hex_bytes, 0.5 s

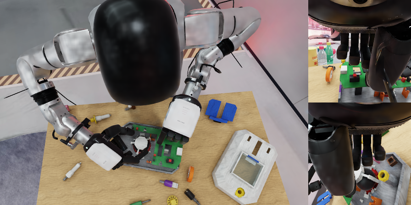R -55 634 131, 71 50 49, 56 1 -83, 63, tips 7 73 202, -10 190 198, -14 78 131, -32 80 122, -51 87 115. L 34 611 147, -51 86 1, 45 25 86, 14, tips -58 -101 196, -69 -159 185, -50 -79 119, -66 -79 108, -83 -84 96. Camera 895, 0 92 40, 100 0 0

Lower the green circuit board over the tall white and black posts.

7518098518008008006C78008008008008008008008008008008008008008008008037FB8057EE808804FFF800800800800800800800800800800800800800800800
